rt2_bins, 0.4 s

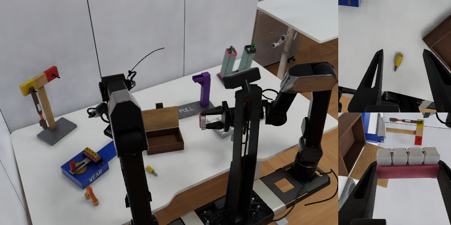R 204 -5 155, 37 92 -9, -7 12 99, 64. L 285 263 129, 15 -6 -99, 49 -86 13, 48. Camera -504 504 922, 68 -36 -65, -48 -88 -1

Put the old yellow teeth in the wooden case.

0 128 128 128 128 128 128 117 140 161 122 155 101 117 126
